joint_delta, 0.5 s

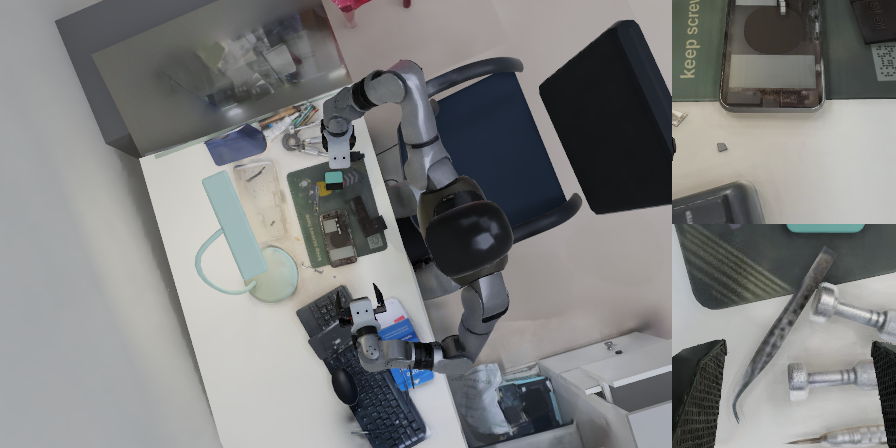R joints -31 -120 73 -18 42 -6 38, 134 -288 116, 8 25 -96, 94 -35 -1, 44. L joints -33 41 -24 -2 -9 16 -81, 231 41 112, -15 -79 -59, -98 18 1, 81. Camera 242 -58 1486, -2 -5 -100, -92 40 0

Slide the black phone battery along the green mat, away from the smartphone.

R500500500500500500500501 L500501504500498500500501
